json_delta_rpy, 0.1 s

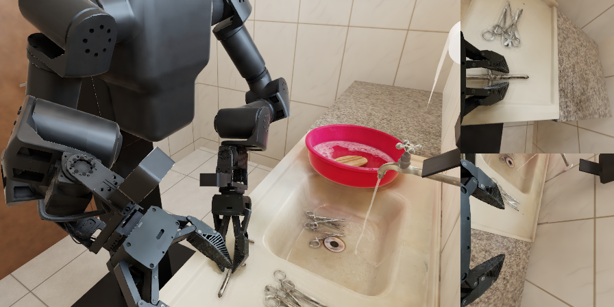R 372 -335 306, 77 22 -60, 25 -97 -2, 95. L 258 -147 115, 28 -58 -76, -96 -16 -23, 23. Camera 496 -549 675, -44 75 -49, 86 50 0

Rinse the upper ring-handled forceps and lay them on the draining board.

{"left": {"position": {"x": 1.4, "y": 2.9, "z": 11.4}, "rotation": {"roll": -0.1, "pitch": 0.1, "yaw": 0.3}}}
